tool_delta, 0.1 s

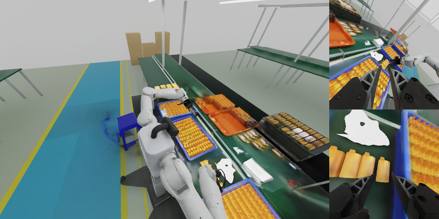R 398 973 232, 53 85 -3, 40 -28 -88, 47. L 287 692 702, 52 40 -75, -47 -60 -65, 21. Camera 1024, 0 67 75, 100 0 0

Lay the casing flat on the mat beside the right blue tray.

R511498489500505501499 L500500500500500500501
